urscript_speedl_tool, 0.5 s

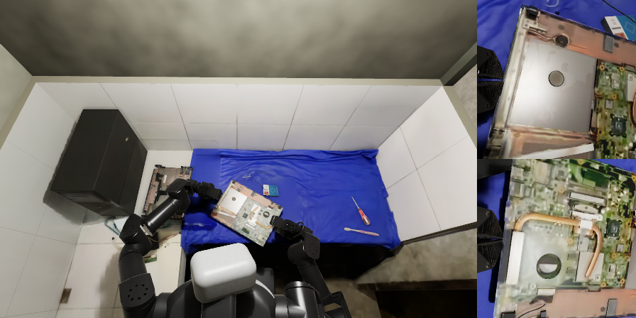R 197 1293 273, -31 90 31, 41 -16 90, 0. L -105 1295 448, 50 86 10, -31 29 -91, 0. Camera 1343, 0 88 47, 100 0 0

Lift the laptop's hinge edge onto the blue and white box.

speedl(in_tool([-0.035, 0.048, -0.006, 0.02, -0.02, -0.07]), a=5) # right
rq_move(255) # right
speedl(in_tool([0.031, 0.002, 0.015, 0.09, 0.01, -0.15]), a=5) # left
rq_move(255) # left
